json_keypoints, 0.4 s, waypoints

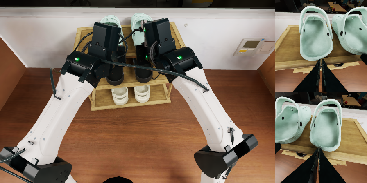R 470 -7 403, 84 24 -49, 27 -96 -1, 2. L 452 108 400, 86 0 -51, 1 -100 1, 2. Camera -11 9 786, 59 1 -80, 2 -100 0
{"right": {"points": [369.9, -36.1, 462.3, 467.2, 3.4, 403.3, 473.3, -18.2, 403.1]}, "left": {"points": [349.1, 108.0, 461.4, 452.6, 97.3, 400.6, 452.4, 119.4, 400.3]}}

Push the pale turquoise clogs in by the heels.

{"right": {"points": [364.8, -40.3, 461.0, 462.1, -1.8, 401.2, 467.9, -22.4, 401.2]}, "left": {"points": [344.9, 109.4, 461.0, 448.8, 100.2, 400.7, 448.4, 122.0, 400.7]}}
